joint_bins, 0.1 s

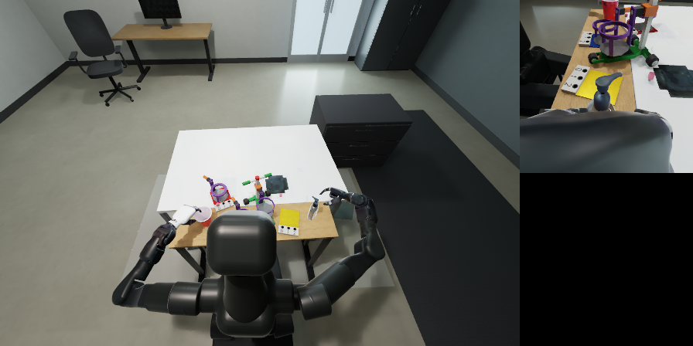R joints -54 -62 40 42 19 -11 47, 512 -375 161, -11 86 -50, 99 14 1, 57, tips -55 85 167, -60 158 180, -50 91 113, -69 94 108, -86 95 101. L joints -10 60 -4 -20 25 -3 -22, 406 312 137, 24 -17 -96, 85 -44 29, 45, tips -5 113 152, -4 179 160, 16 107 102, 27 112 103, 43 113 105. Camera -95 -35 1141, 63 1 -78, 2 -100 0

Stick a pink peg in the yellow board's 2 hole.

122 132 130 135 122 128 126 141 128 128 128 128 127 128 128 128 128 128 128 128 128 128 128 128 128 128 128 128 128 128 146 128 128 128 128 128 128 128 128 128 128 128 128 128 128 128
